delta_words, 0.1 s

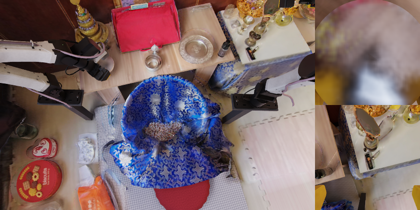R 512 512 562, 2 89 46, 100 0 -3, 94. L -289 785 451, 22 93 29, 76 2 -65, 93. Camera 816, 0 95 32, 100 0 0

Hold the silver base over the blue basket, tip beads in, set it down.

R right 0 tipaway 0 L left 3 down 13 near 6 tipnear 2 cw 2 close 6
